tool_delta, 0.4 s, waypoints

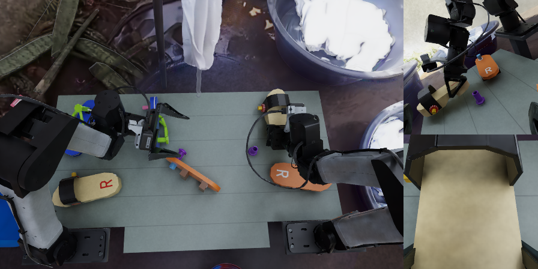R 261 752 272, -6 73 68, 100 4 5, 70. L -42 633 202, 97 2 -24, -22 48 -85, 97. Camera 883, 2 95 31, 100 -2 0

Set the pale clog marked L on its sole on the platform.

R482517511494501500459 L500500500500500500501
